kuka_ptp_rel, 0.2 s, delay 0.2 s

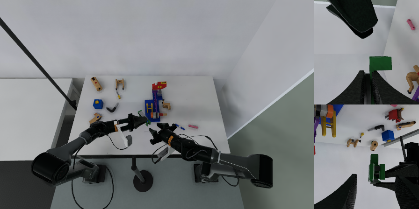R joints 72 60 -39 -49 28 -110, 173 -35 241, 62 59 -52, -62 77 14, 48. L joints -24 74 -29 68 -56 40, 217 20 236, 31 -94 -14, -11 11 -99, 12. Camera -120 -36 980, 50 -1 -87, 0 -100 1

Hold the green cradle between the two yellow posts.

R: PTP_REL {A1 -1.06, A2 1.50, A3 -0.11, A4 -1.77, A5 -1.60, A6 1.60}
R: GRIP(48.2)
L: GRIP(0.0)
